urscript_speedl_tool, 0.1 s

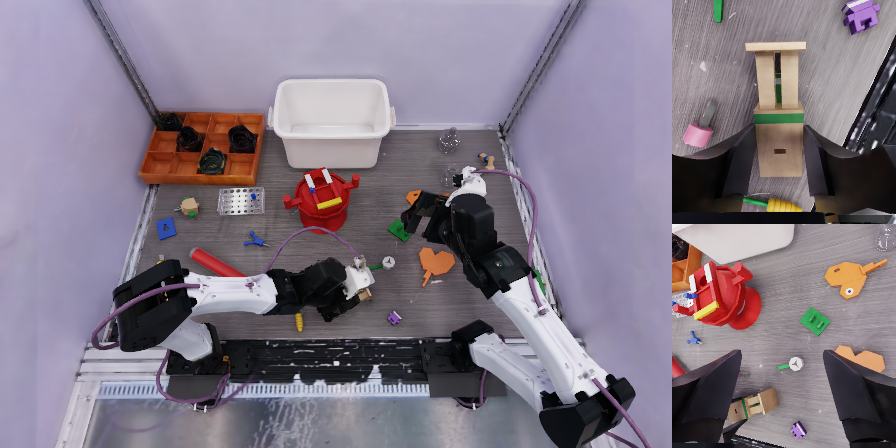R 200 736 436, -21 47 86, 93 36 3, 86. L 15 925 304, 61 75 25, 38 1 -93, 46. Camera 968, 0 87 49, 100 0 0

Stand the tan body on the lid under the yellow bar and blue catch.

speedl(in_tool([0.000, 0.000, 0.000, 0.00, 0.00, 0.00]), a=5) # right
rq_move(0) # right
speedl(in_tool([0.040, -0.005, -0.045, 0.04, 0.01, -0.01]), a=5) # left
rq_move(166) # left
